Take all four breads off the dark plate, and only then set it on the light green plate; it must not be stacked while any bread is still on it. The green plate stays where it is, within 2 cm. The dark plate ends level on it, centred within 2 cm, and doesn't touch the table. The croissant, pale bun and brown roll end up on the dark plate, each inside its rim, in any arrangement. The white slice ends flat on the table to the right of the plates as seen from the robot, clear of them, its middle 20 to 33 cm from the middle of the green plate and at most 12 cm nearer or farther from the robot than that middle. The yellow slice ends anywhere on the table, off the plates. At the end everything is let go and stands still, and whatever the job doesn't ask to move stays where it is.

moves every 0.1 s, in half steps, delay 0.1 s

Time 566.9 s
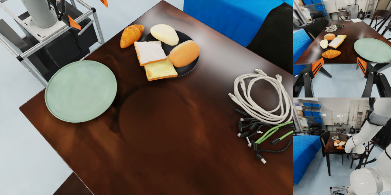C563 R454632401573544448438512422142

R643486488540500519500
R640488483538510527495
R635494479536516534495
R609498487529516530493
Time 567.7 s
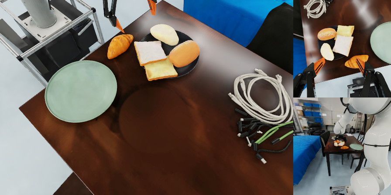C563 R494635392528588462412508454135

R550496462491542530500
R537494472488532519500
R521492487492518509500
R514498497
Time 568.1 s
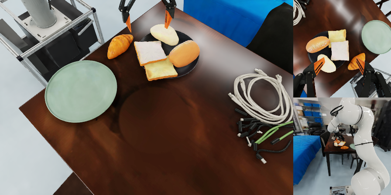C563 R500635386502588453403491477135

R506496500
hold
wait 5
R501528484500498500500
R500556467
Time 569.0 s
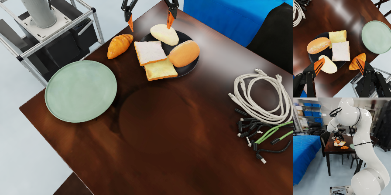C563 R502636385504588452403491477135

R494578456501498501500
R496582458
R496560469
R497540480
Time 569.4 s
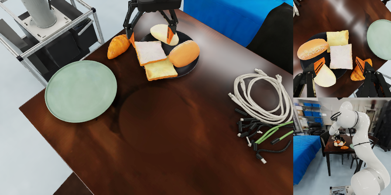C563 R501650377503588453403491476135

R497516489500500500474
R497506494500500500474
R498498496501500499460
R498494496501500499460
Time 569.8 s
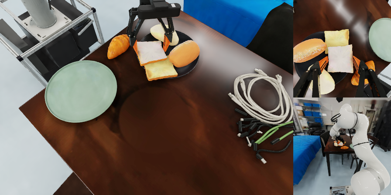C563 R501652376503588453404491475106

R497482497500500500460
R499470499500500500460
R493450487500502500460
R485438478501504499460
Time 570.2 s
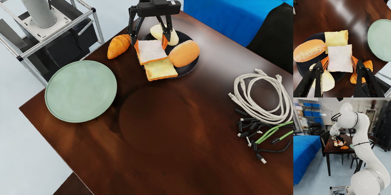C563 R501649376503588453404490475099

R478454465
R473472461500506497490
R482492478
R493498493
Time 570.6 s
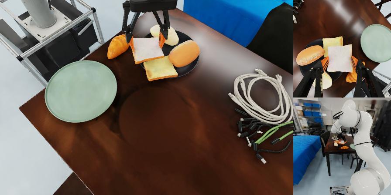C563 R497641370503588454403492479099

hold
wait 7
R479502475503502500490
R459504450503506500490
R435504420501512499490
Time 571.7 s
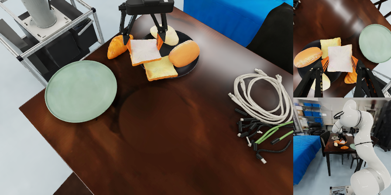C563 R492641365501589455402492481099

R423508406504514498490
R416508397506516497490
R419508396506514497490
R419508396504514498490
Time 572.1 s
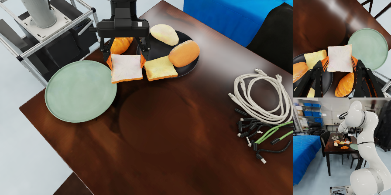C563 R477643348499591458401494490099

R419508394503516497490
R420508395504516496490
R420508395504514496490
R419508394503514497490
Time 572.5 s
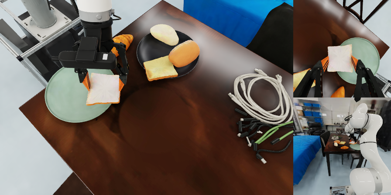C563 R460644326496592461400496501098

R419508394503516497490
R417508395504516496490
R419506394504516496490
R420512392503514497490
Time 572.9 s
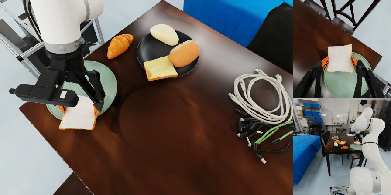C563 R440646303494594465401499514098

R424518393501514496490
R444532417501510496490
R464542439501506499490
R486540468
